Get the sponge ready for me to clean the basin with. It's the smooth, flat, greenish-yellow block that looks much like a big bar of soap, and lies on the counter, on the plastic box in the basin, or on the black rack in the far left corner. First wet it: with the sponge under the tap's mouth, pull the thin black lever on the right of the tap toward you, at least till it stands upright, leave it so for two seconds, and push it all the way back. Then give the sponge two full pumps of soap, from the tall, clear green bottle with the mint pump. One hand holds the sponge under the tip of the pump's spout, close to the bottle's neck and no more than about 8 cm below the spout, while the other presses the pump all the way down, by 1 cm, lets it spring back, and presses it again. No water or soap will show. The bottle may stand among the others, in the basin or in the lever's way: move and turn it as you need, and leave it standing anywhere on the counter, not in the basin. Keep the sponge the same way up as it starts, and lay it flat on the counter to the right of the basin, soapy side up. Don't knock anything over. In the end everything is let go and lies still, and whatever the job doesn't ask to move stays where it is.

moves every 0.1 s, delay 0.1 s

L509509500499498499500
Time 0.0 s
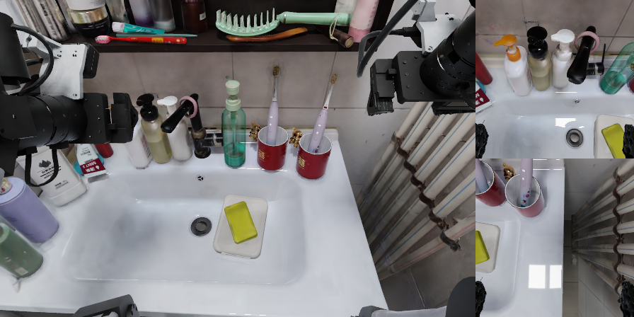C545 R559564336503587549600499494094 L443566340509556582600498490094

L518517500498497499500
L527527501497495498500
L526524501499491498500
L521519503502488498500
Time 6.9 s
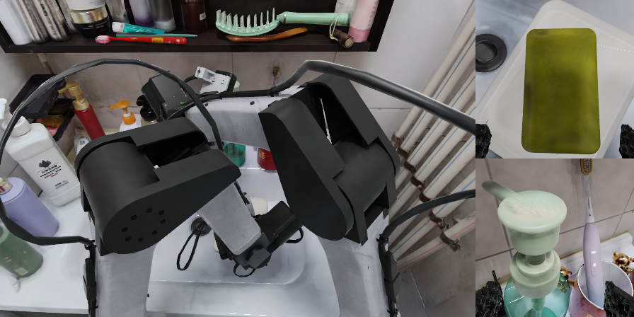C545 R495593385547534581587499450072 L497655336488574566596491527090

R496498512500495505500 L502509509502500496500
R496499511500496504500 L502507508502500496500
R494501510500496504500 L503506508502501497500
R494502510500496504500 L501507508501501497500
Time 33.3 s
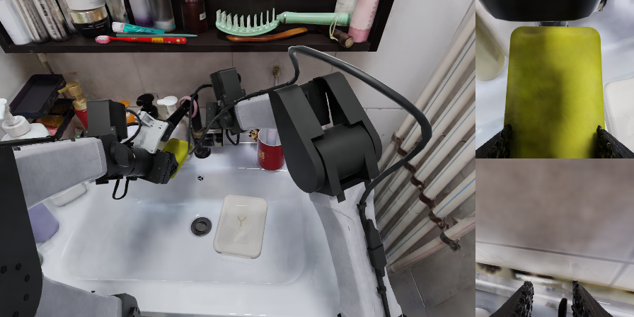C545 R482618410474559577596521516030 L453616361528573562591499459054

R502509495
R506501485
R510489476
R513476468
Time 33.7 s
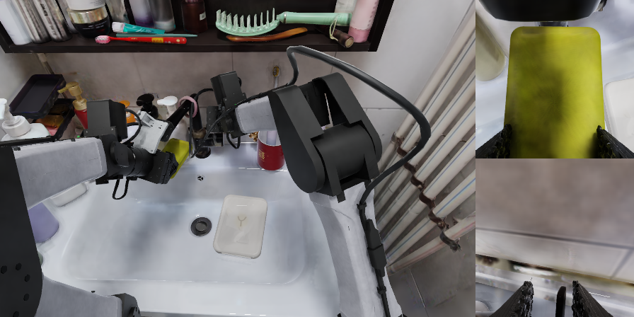C545 R483625406475563573597520516030 L453616361528573562591499459054

R513452467503500501500
R512445466504500501500
R508457475503500501500
R512467473500501499500 L505499493499503500500
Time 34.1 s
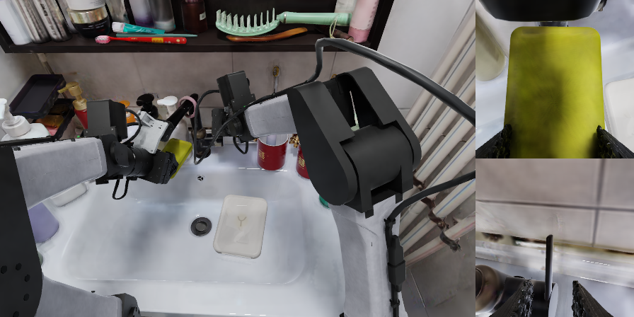C545 R487612398473559576596521517030 L453616361528573562591499459054

R515475467497501497500 L509498486499505500500
R519474459495501496500 L514497480499507501500
R515474467497501496500 L514499482499507501500
R516471467498501496495 L520499476498511501500
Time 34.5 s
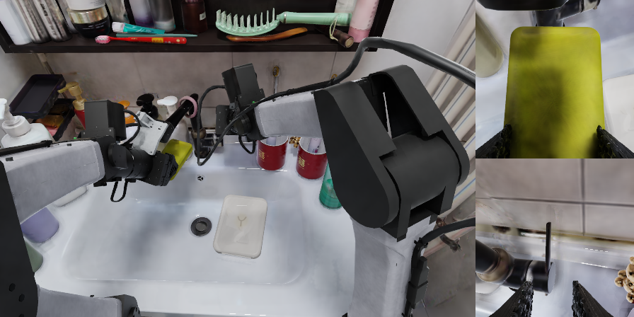C545 R491606390474560575596521517030 L455614357529573562590500457054

R518475464496502495495 L525500471497513501500
R522477456494502493495 L531498463497516501500
R518479465496503494500 L526499471498514501500
R520478464496503494495 L525498477497515501500
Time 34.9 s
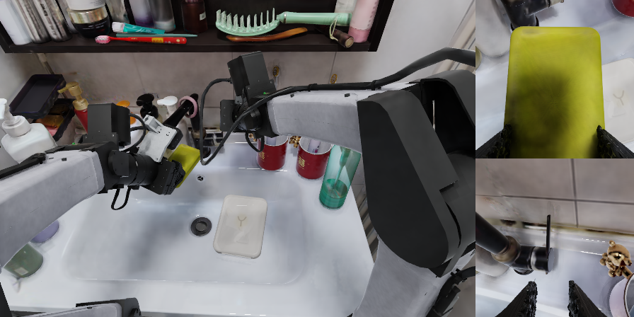C545 R494598382474561575597520517024 L461612349535573559586501448054

R522481462495503493500 L526499482496516502500
R526481456494503492500 L532496482495519502500
R522483464495503493500 L525492488498516501500
R522482463495503493500 L524484496500516501500
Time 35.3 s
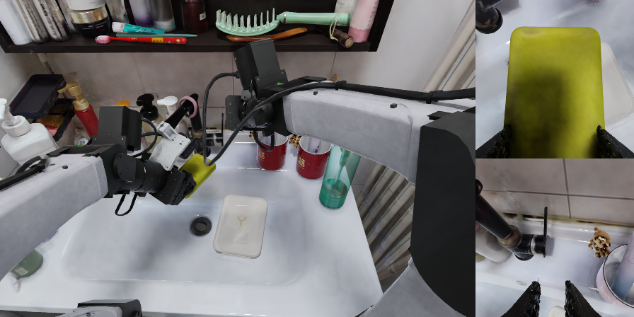C545 R498591373476563574597518516020 L468613344541577549578500437054

R523484460494503492500 L525481501500517501500
R526481455494503492500 L530478502500519502500
R523482462496503493500 L524486502499516501500
R525482463496503493495 L523490500497516501500
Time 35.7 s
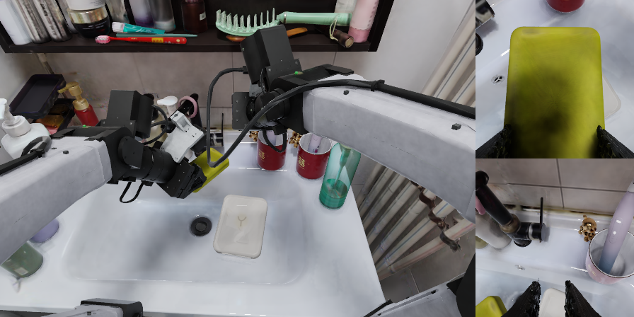C545 R502584365478565573598516515020 L475606345546577545568502427054

R528484462495503492495 L524491499496517502500
R531481458494503492495 L530487501497519502500
R527481465496504493500 L524489500498516501500
R532478469496504493495 L524490499497516501500
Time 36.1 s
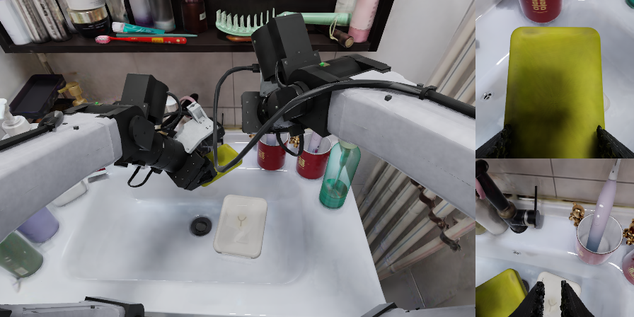C545 R507581356481569570598513515013 L482603346549578537558502418054

R538476472497504493500 L525490499496517501500
R546474470496504492500 L530487500496520501500
R538477474498503494500 L524491499497516501500
R537479477497501495500 L523492498497516501500
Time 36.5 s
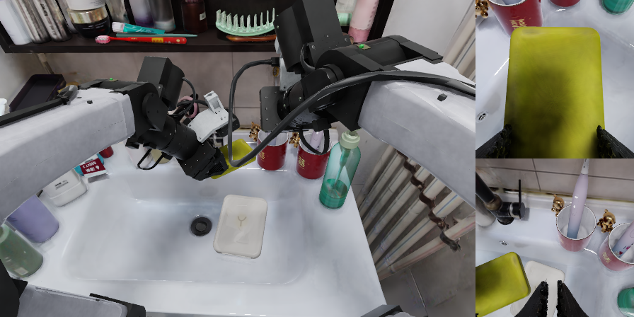C545 R517575351487570570599508510009 L488599348553580529546502411054

R539484480496500495500 L525492497496517501500
R546484482495500495500 L530488499496520501500
R533485482496499497500 L524491498496516501500
R530485483497497497500 L527494497496515501500
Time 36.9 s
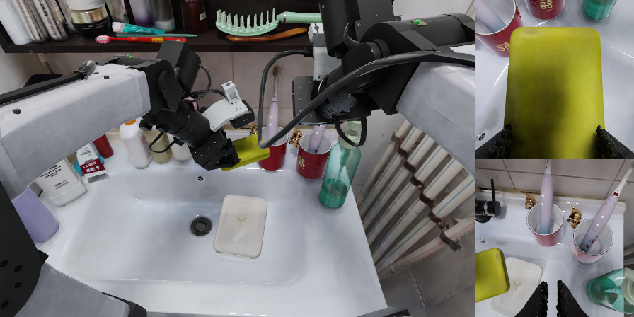C545 R531572350493573568600504506009 L495595349554581521534502406054

R531486485497496497500 L531495496495515501500
R541485488497498497500 L538493499495517501500
R528487488497497498500 L529496499496513501500
R519491489496496499495 L528499498496509501500
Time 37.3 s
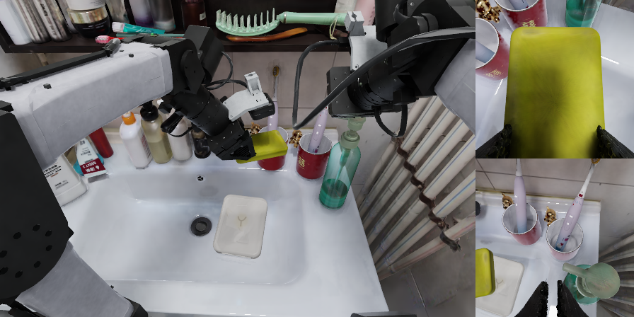C545 R544568350496572569600501504009 L505592350555582514522502402054

R513497489495495499495 L527502497496507501500
R516498490495497499495 L530502500496506500500
R514497490496498499500 L525504502496504500500
R505496490496497500500 L519505503496501501500
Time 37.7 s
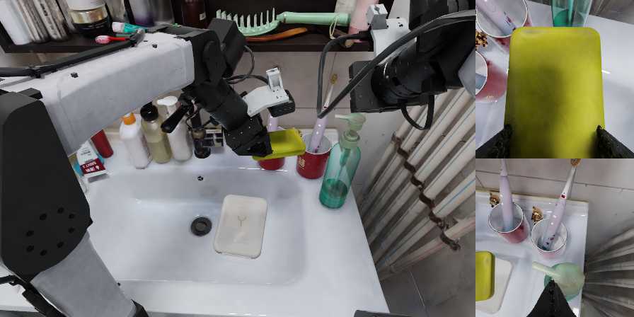C545 R549568350496574567600499506000 L512592349556582510515501401054

R499496490497497501500 L517504503496500501500
R497497489497498501506 L516504504497500501500
R498498489497499501500 L515505504497500501500
R499498489497500501500 L513506504497499501500
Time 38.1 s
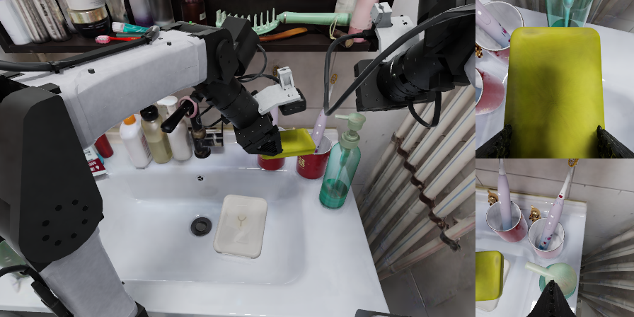C545 R549568350495574567600499509000 L516591350557582508515500401054

R499497489497500502500 L513505505
R499497490497500502500 L514504506
R499498493 L513504506
R498500495 L510505506
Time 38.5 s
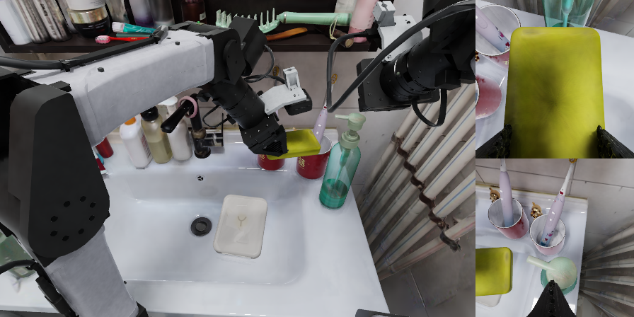C545 R549567348494575565600500509000 L518592350556582508515499401054

R499501497 L507505505
L506504506
L506504506
L506504506
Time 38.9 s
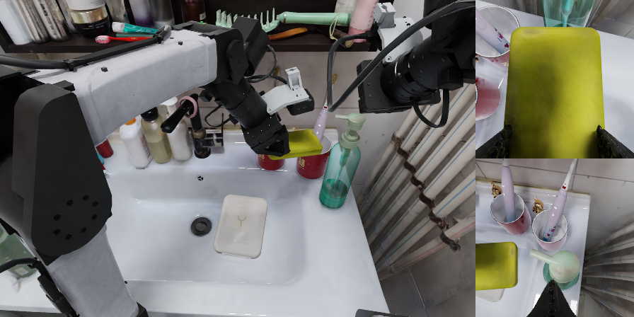C545 R549568347494577564600501509000 L519592350556582508516498401054

L505504504
L503503502
L502500501
hold
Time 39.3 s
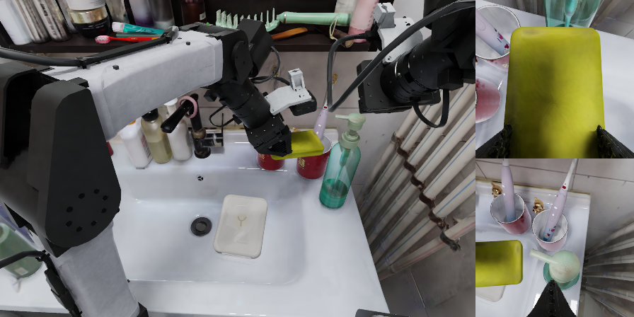C545 R549568347494577564600501509000 L520593351555583507516497401054

hold
hold
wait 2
R501501503498498499500 L506500501
R501504505495497498500 L511499502
